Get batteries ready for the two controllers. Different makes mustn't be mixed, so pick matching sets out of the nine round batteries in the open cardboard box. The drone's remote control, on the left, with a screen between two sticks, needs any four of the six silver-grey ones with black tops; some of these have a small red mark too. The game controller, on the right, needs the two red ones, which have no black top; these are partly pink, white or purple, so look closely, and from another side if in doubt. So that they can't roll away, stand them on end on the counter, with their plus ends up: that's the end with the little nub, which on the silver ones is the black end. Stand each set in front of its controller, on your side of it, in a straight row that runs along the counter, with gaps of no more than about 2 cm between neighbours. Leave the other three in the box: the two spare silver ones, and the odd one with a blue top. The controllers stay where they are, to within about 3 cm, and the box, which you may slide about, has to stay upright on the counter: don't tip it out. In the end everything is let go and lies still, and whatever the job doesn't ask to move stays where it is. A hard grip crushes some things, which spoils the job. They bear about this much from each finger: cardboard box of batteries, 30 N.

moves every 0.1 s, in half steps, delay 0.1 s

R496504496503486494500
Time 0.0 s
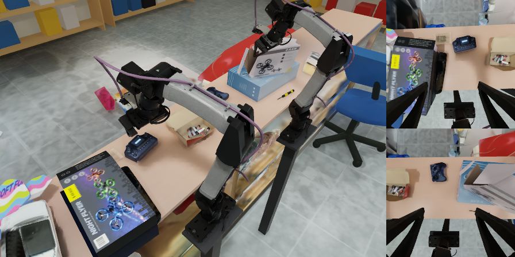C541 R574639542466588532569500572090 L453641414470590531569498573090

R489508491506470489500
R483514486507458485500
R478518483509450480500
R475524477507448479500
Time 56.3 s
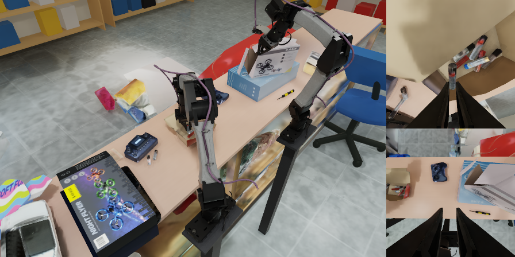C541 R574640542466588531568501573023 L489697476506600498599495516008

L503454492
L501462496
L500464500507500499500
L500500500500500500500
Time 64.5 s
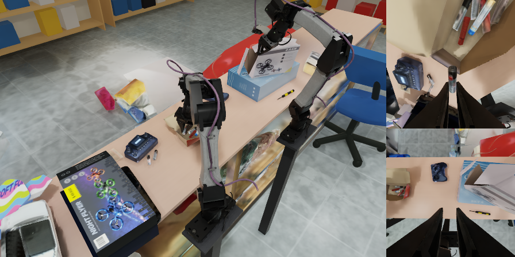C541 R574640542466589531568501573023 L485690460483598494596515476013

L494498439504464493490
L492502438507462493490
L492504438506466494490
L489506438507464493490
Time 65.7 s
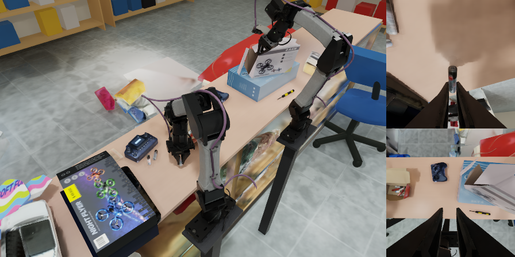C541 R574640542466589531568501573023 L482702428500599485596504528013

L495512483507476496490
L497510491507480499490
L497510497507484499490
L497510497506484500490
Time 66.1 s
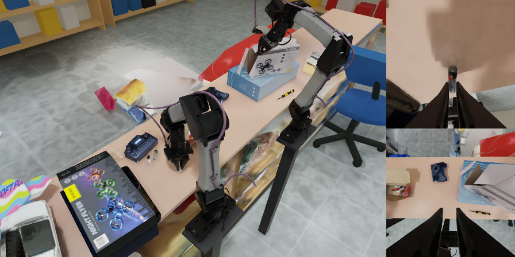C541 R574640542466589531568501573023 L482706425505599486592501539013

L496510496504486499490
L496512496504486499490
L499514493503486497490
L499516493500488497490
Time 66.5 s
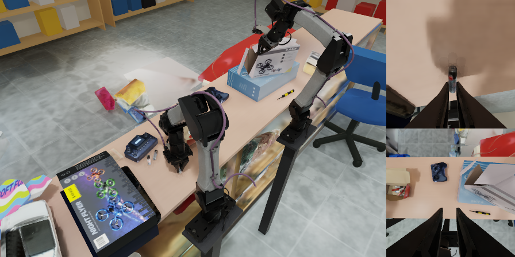C541 R574640542466589531568501573023 L481708424506599488589500545013

L500510494500490497490
L500506497500494497490
hold
L501500496
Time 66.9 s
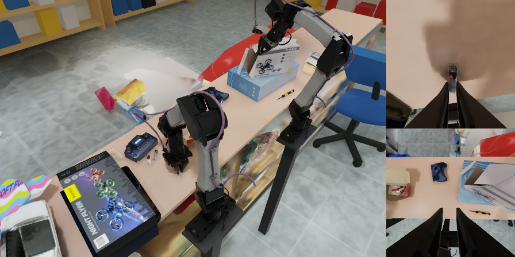C541 R574640542466589531568501573023 L481710424507599489588499548013

L500500494
L500500494
L500500494
L501498496
L503498497
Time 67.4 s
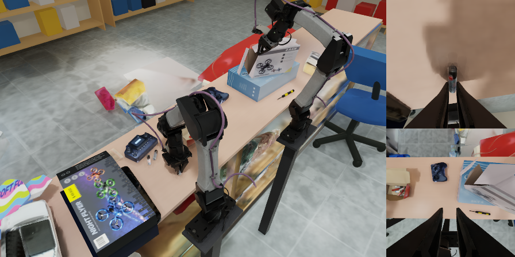C541 R574640542466589531568501573023 L481710424508599489587499549013

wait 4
L500500497
hold
L500502500
hold
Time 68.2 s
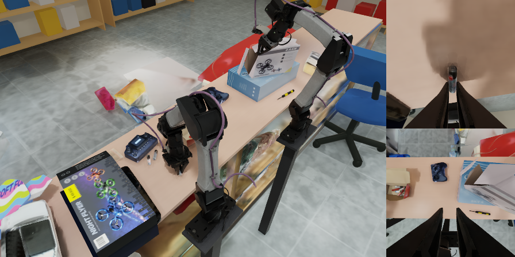C541 R574640542466589531568501573023 L481710423508599488587499549013

L499504501
L499506501
L499508501
L497510503
L496510507
L496512507
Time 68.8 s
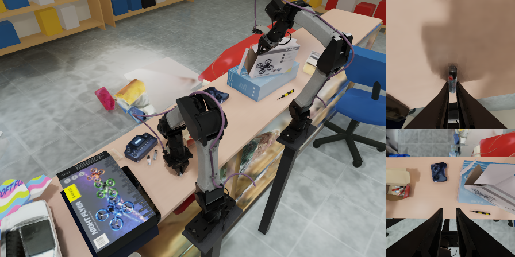C541 R574640542466589531568501573023 L482710423509599488587499549013

L496514507
L500500500500500500490
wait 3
L500500500500500500514
L500500500500500500507
L500500500500500500505
hold
hold
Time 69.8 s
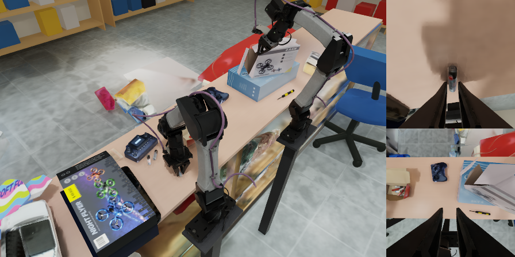C541 R574640542466589531568501573023 L482711423508599488587499549020

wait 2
L496500507490500496500
L494498511482500490500
L491498517479500490500
L490498518480500491500
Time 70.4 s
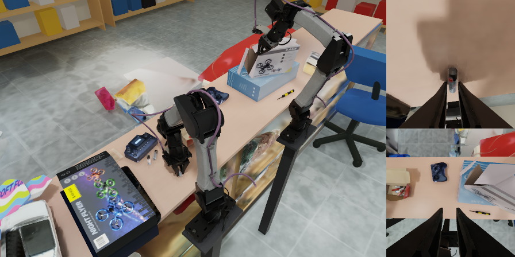C541 R574640542466589531568501573023 L481711424512598482587499549020

L496500510479500490500
L496504507477502488500
L494506508479502490500
L496506507487502496500
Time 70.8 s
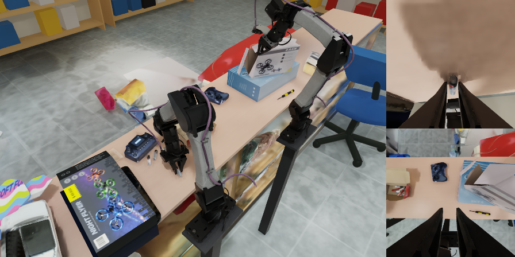C541 R574640542466589531568501573023 L480711425518594472586499550020

L496506507494502500500
L496506507
L496506507
L496506507
L496506507
L496506507
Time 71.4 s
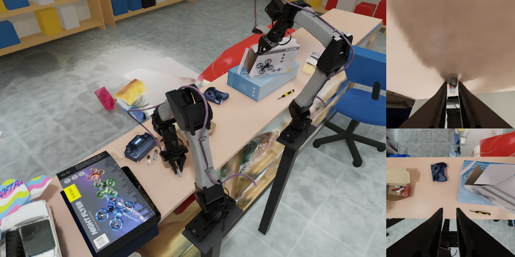C541 R574640542466589531568501573023 L480711425520593468586499551020

L496506507
L496506507
L496506507
L496506507
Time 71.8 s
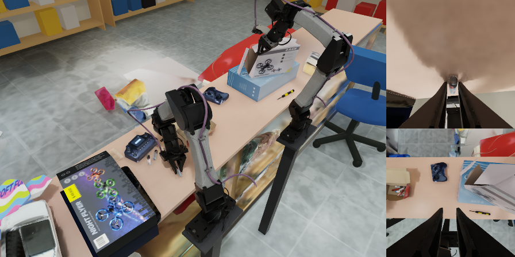C541 R574640542466589531568501573023 L480711425520592467586499550020

L496506507501500501487
L496506507501500501487
L494506506501500501494
L494506506503500503494
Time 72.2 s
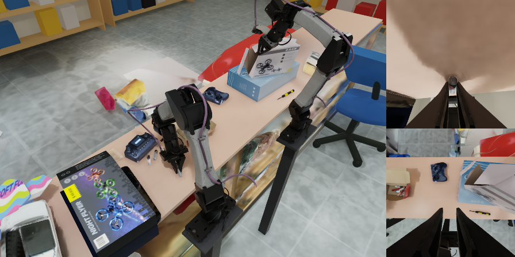C541 R574640542466589531568501573023 L480711426520592467587499550013

L494506506503500503494
L493492510
L490478513
L483466520508496511490
L480452517513490519490
L480448514518484527490
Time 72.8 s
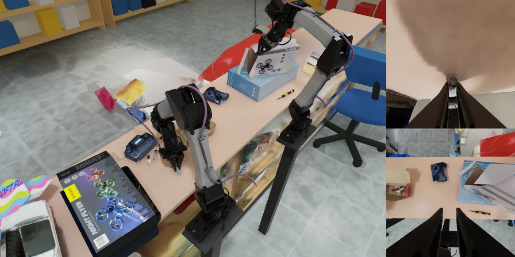C541 R574640542466589531568501573023 L479710428518594470586500551013

L479442515525480537490
L480446514526478541490
L479454512526476541490
L473458515526474541490
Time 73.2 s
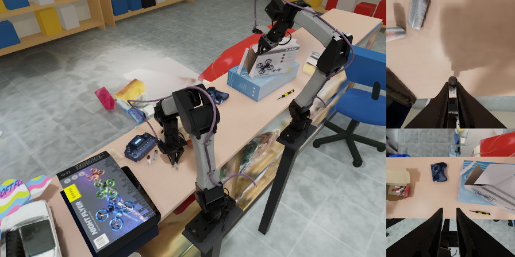C541 R574640542466589531568501573023 L476704432504598482581507558013

L470458518528472543490
L467458521528472546490
L466458522529472547490
L463460522531472546490
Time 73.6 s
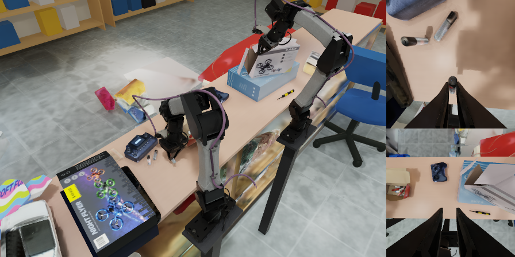C541 R574640542466589531568501573023 L473700435486599494572514568013

L460460522532472547490
L459462521532472547490
L457460525533472548490
L457462525535470550490
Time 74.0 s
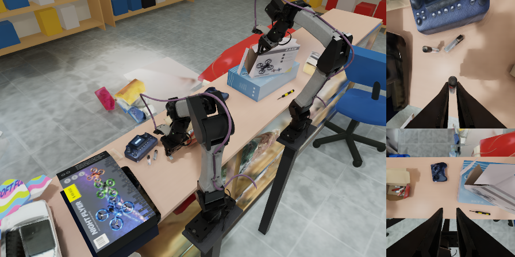C541 R574640542466589531568501573023 L470697438467594503560519577013

L457462525536470551490
L457464525536470551490
L456464524539470551490
L456466524539470551490
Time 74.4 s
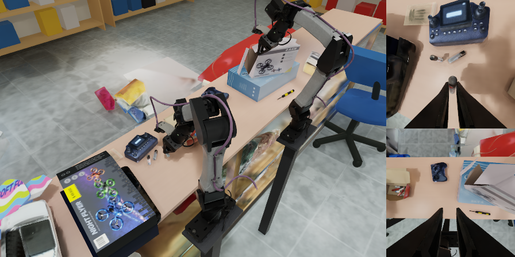C541 R574640542466589531568501573023 L466697442448585509548520586013

L457470522540470553490
L460478522540468553490
L462486518538468553490
L464492515538468553490
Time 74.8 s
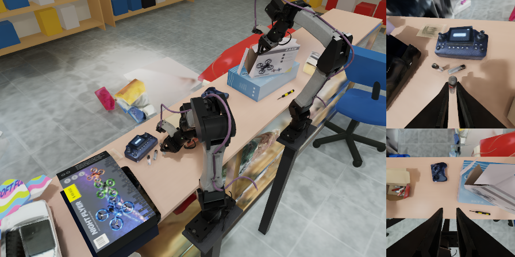C541 R574640542466589531568501573023 L463697445430570514534515593013

L467490512539470551490
L473482510535476541490
L477478505529480533490
L480476505527484527490
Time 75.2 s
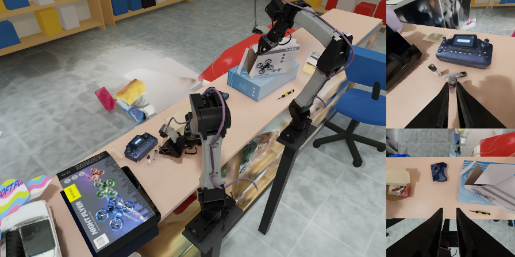C541 R574640542466589531568501573023 L460702447417554513522510597013

L484486501521486524490
L487494496515488521490
L489494494514488520490
L490492496513488519490
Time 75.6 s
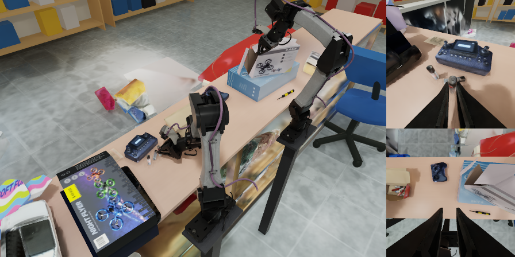C541 R574640542466589531568501573023 L458703448412546513517504598013

L492490497513490516490
L492486494510492513490
L493482493508494511490
L494480491506494509490
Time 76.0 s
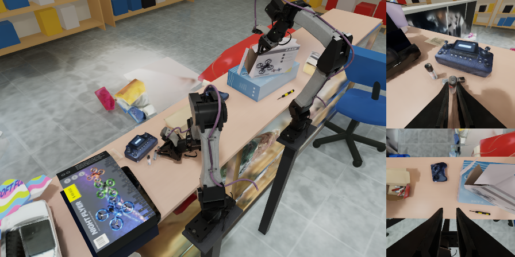C541 R574640542466589531568501573023 L458704448410542513514501599013

L494482491503494509490
L494484491501494507490
L494484491501496507490
L496486493501496507490
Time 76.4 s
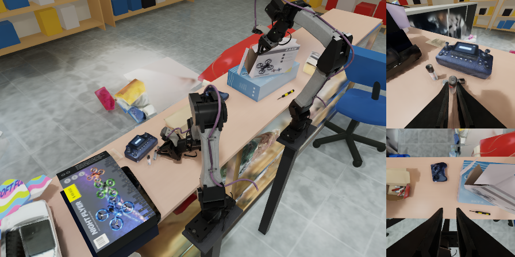C541 R574640542466589531568501573023 L458704448409540512513500599013

L497488494
L499490496
L500494500
L501494501
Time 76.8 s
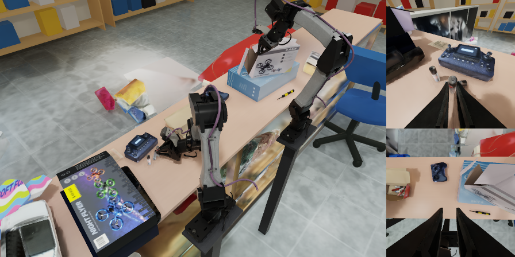C541 R574640542466589531568501573023 L457703447408538511512500599013

L500494503
L500496503
hold
hold
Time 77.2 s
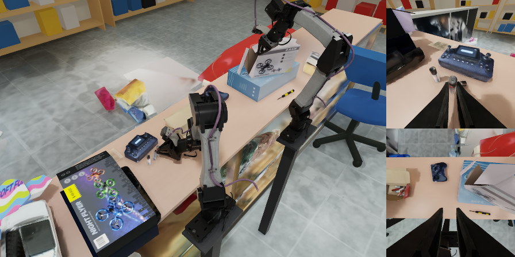C541 R574640542466589531568501573023 L457702447408537511512499599013

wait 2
L499484499
L499464499
L494444494499508499490
L493436490496516499490
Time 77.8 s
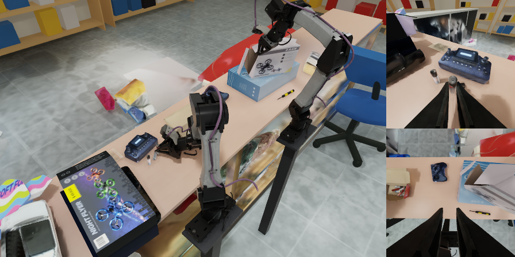C541 R574640542466589531568501573023 L457698448408537512512497599013

L487444484492530497490
L483454486492542497490
L480466491492552497490
L480466503493560499490
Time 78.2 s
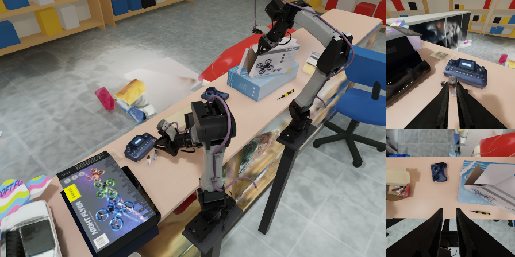C541 R574640542466589531568501573023 L455688442409537521522498598013

L482470510497564500490
L483472514499566501490
L487482515500570500490
L491486517501572501490
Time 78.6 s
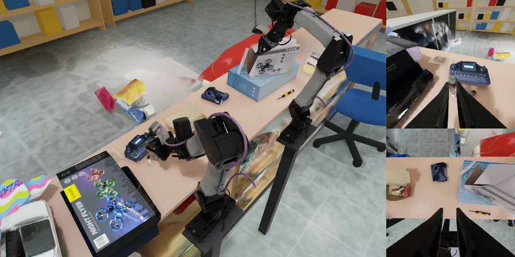C541 R574640542466589531568501573023 L449684436417539539542499591013

L496492518503574503490
L501494521503576503490
L503500520504566504490
L503504520507554504490
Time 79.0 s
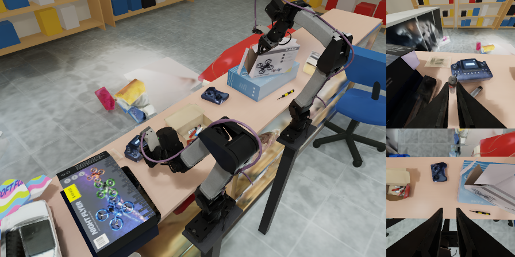C541 R574640542466589531568501573023 L444685431429541556562499579013

L508514523507542504490
L510518521507530504490
L510514521510522507490
L505512520510518510490
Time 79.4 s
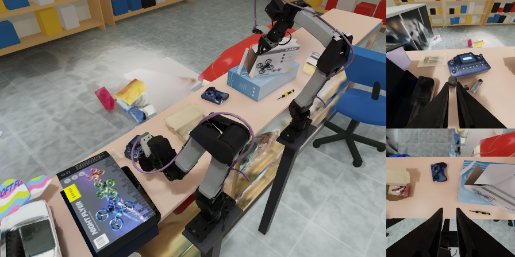C541 R574640542466589531568501573023 L444691431438543566572497569013

L501512518510514510490
L498510518510512510490
L496504518511510511490
L494500517511508511490
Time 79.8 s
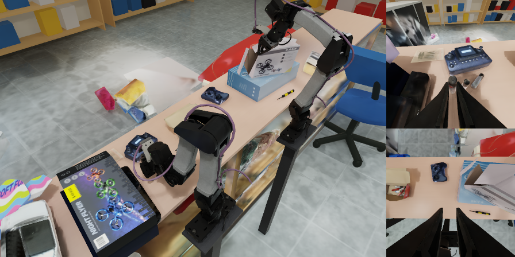C541 R574640542466589531568501573023 L445698431441544567574497567013

L496496516511508511490
L496486516511508511490
L497488514510508510490
L498492513508508509490
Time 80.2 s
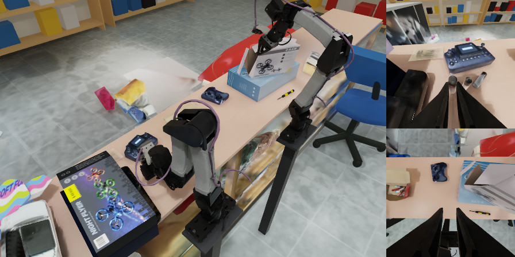C541 R574640542466589531568501573023 L445700432440542568574497567013

L500502511508508506490
L503506511507508504490
L500500511508508506490
L500490511508508506490
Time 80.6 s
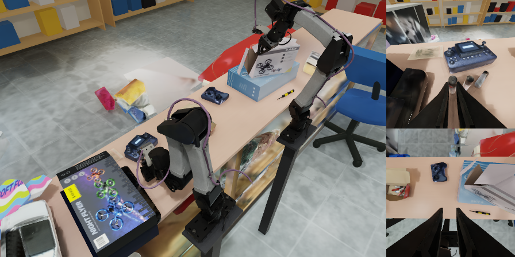C541 R574640542466589531568501573023 L444703432440542568574498567013

L500484511508508506490
L501486513507508504490
L503488511507508504490
L503488511507508504490
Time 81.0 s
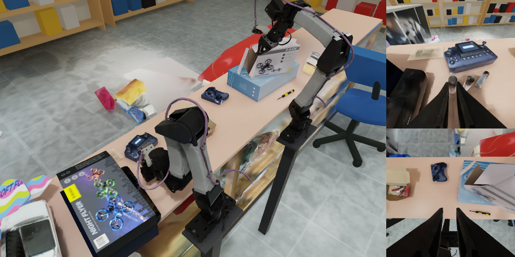C541 R574640542466589531568501573023 L444703432439541568574498567013

L503490509506508503490
L503496506504506501490
hold
hold
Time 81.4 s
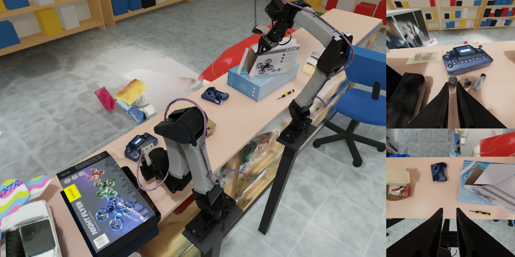C541 R574640542466589531568501573023 L444701433441538571576497565013

hold
hold
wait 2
L499508499
L497514497497498500490
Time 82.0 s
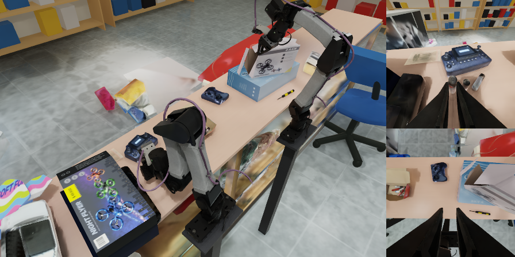C541 R574640542466589531568501573023 L445701434442537572577497564013

L497514497
L496510499
L494508497
L494506497
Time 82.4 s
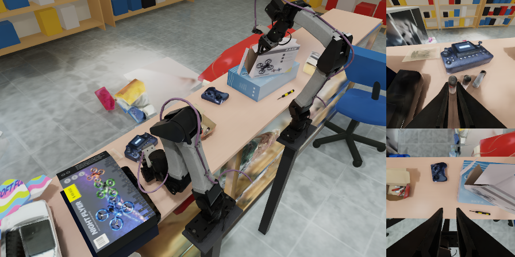C541 R574640542466589531568501573023 L445704433442539572577497564013

L493504499
L494500500
L494502500
L494502500
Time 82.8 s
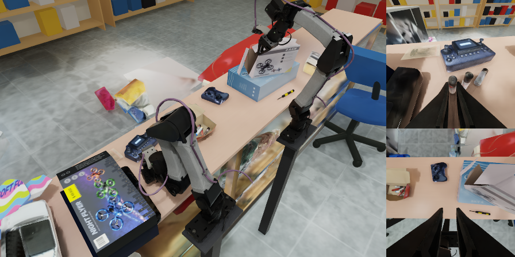C541 R574640542466589531568501573023 L445706433442539571577497564013

L494502500
L494504500
L494506500
L496508499
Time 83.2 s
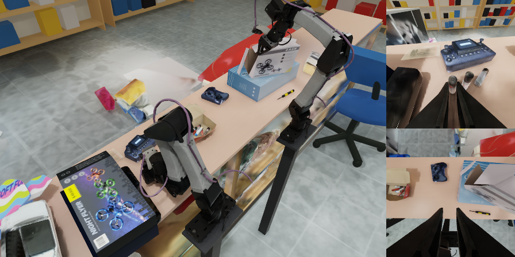C541 R574640542466589531568501573023 L445706433441538572577497564013

L496508499
L497508500
L497508500
L497508497
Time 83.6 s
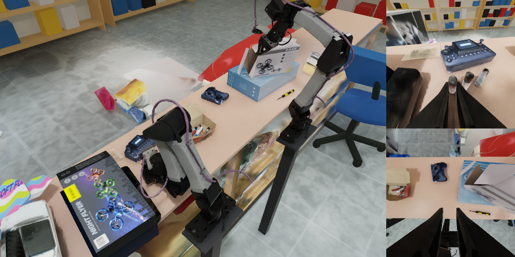C541 R574640542466589531568501573023 L445706433441537572577498564013

L499508499
L499508499
L500508497
L500508497
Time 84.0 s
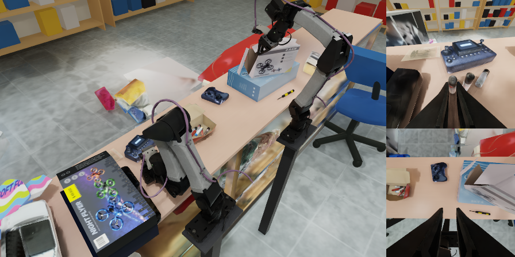C541 R574640542466589531568501573023 L444706433441536572577498564013

L503508497
L503508497
L503508497
L503508497
L503506497
L500500500500500500490
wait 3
L500500500499500499490
L499500501497500494490
L499500501497500494514
L500500500499500496507
L500500500499500499505
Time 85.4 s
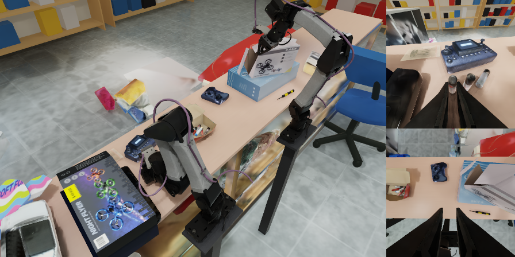C541 R574640542466589531568501573023 L444707433442539571577497564018

L497486503
L494480506506500506500
L494478506506502506500
L494480506506502506500
